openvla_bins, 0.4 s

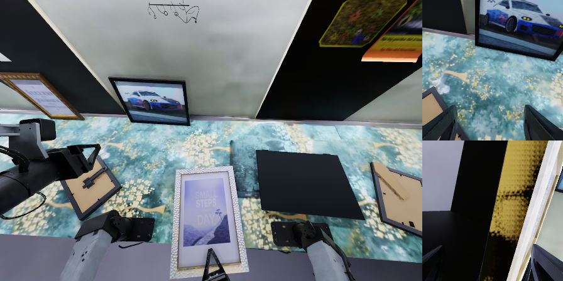R 10 396 426, -22 -44 87, -25 -84 -49, 82. L -343 24 344, -5 -39 92, 99 -14 0, 63. Camera 553, -1 -48 -88

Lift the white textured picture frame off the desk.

126 115 115 135 126 129 162 128 128 128 128 128 128 161
